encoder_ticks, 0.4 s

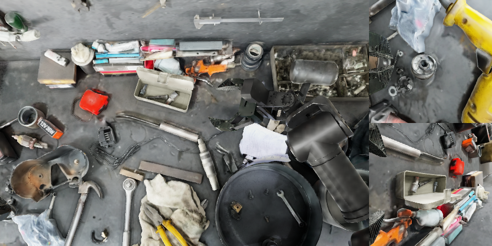R joints -23 -29 31 -96 -6 33 51, 490 -35 82, 25 75 -62, 95 -32 0, 87. L joints -34 115 -76 -115 -125 -20 26, 227 530 94, 19 -15 -97, 64 77 0, 12. Camera 231 50 990, 22 -1 -98, -4 -100 0
1789,1723,2405,953,1985,2426,2624,87,1661,3351,1188,744,626,1823,2343,12

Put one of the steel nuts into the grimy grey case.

1789,1723,2405,953,1985,2426,2624,87,1657,3387,1201,723,634,1826,2361,0
